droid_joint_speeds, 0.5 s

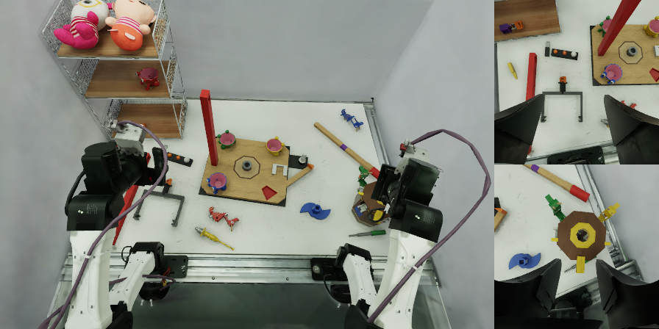R joints -20 44 66 -64 8 -5, 167 -393 264, 66 -38 -64, -37 -91 16, 49. L joints 1 44 68 -55 11 3, 217 285 304, 85 -16 -50, -16 -99 5, 86. Camera -160 31 953, 51 -2 -86, 1 -100 3

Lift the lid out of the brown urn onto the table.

[-0.44, 0.51, 0.02, -0.31, -0.18, -0.10, 0.43, 0.05, 0.18, 0.04, -0.03, 0.08, 0.05, 0.00]
